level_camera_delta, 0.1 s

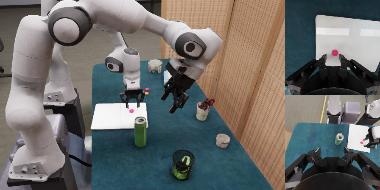R 101 575 760, -49 86 -13, -26 -1 97, 85. L -54 787 1035, 0 100 0, -99 1 -14, 47. Camera 831, 0 57 82, 100 0 0

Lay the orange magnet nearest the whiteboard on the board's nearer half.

R500500500500500500501 L523466560499500501508
